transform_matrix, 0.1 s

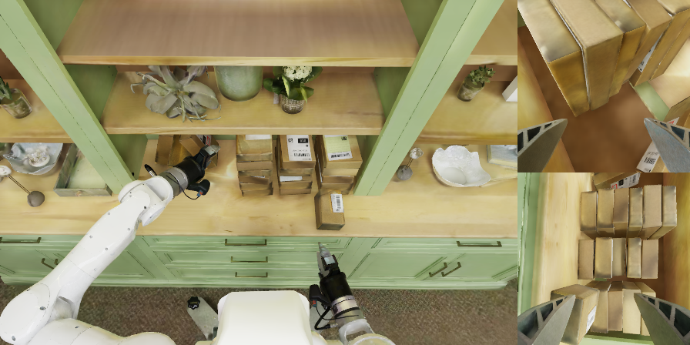R 335 -185 117, 96 25 -15, 14 4 99, 57. L 603 154 252, 77 -51 -38, -9 51 -86, 72. Camera -3 3 1085, 54 0 -84, -1 -100 -1
right matrix: -0.256 0.140 0.956 0.335 0.967 0.043 0.252 -0.185 -0.006 0.989 -0.147 0.117; gripper: 0.057
left matrix: -0.631 -0.089 0.771 0.603 -0.695 0.508 -0.509 0.154 -0.346 -0.857 -0.382 0.252; gripper: 0.072

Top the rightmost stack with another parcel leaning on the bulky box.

right matrix: -0.256 0.141 0.956 0.335 0.967 0.042 0.252 -0.185 -0.004 0.989 -0.147 0.117
left matrix: -0.610 -0.065 0.790 0.616 -0.641 0.628 -0.442 0.178 -0.467 -0.776 -0.425 0.236; gripper: 0.074
